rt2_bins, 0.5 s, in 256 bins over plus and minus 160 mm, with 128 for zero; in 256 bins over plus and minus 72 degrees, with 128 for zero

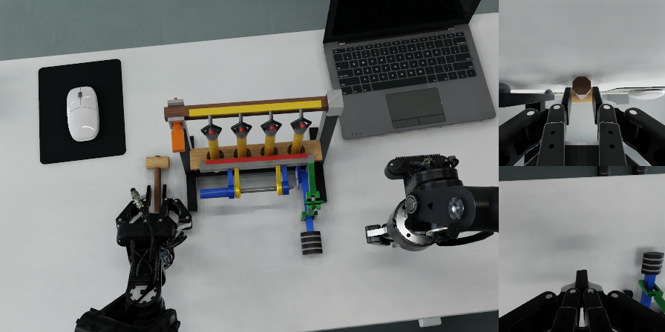R 326 -212 124, 6 -1 -100, 2 100 -1, 2. L 478 191 17, 87 -4 -50, 5 100 2, 26. Camera 93 54 1212, 33 -3 -94, -9 -100 0

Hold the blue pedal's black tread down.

0 128 128 128 128 128 128 247 112 130 138 128 128 128 167
